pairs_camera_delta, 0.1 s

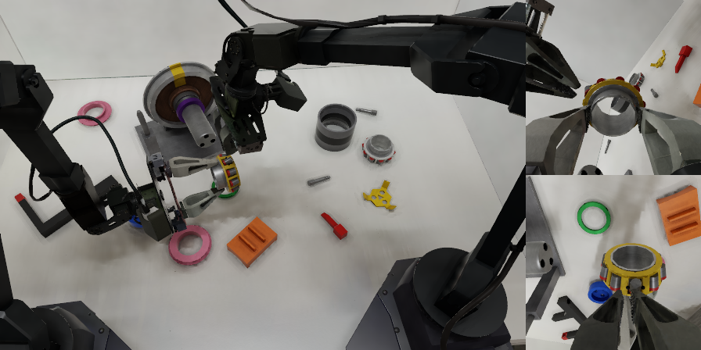R -61 -48 657, -20 61 77, 37 78 -51, 5. L -89 4 693, 92 -32 22, 19 87 46, 50. Camera 715, -1 -56 -83

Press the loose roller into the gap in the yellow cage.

R: position x=+0 y=+13 z=+7 rotation rx=-0.7 ry=+0.3 rz=-1.0 grip=-1 | L: position x=+0 y=+0 z=+0 grip=-43
